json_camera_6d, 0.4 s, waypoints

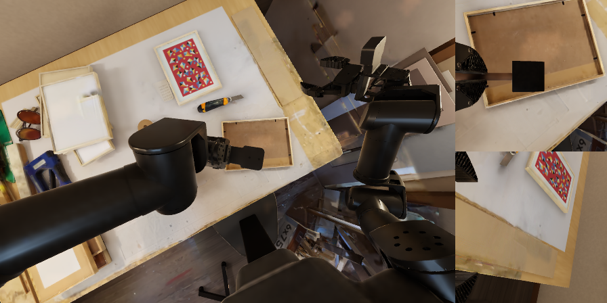R 291 -285 590, -61 -48 63, 66 -74 8, 105. L 3 13 557, 26 8 96, -16 99 -4, 7. Camera 701, 0 -11 -99
{"right": {"position": [0.291, -0.285, 0.590], "rotation": [-0.432, -0.466, -0.772, 0.665, -0.743, 0.076], "gripper": 0.105}, "left": {"position": [0.003, 0.013, 0.557], "rotation": [0.952, 0.149, -0.266, -0.164, 0.986, -0.036], "gripper": 0.007}}

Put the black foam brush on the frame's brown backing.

{"right": {"position": [0.291, -0.285, 0.590], "rotation": [-0.432, -0.466, -0.772, 0.665, -0.743, 0.076], "gripper": 0.105}, "left": {"position": [0.062, -0.022, 0.570], "rotation": [0.957, 0.134, -0.258, -0.144, 0.989, -0.021], "gripper": 0.000}}
